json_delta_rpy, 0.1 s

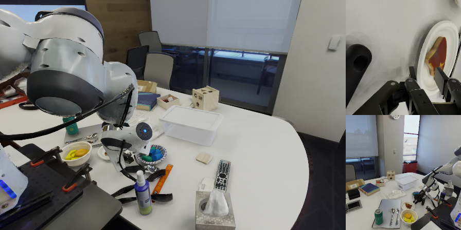R 435 0 34, 14 69 -71, 15 70 70, 34. Camera -45 -646 659, 73 49 -48, 54 -84 -3

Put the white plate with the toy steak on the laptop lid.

{}
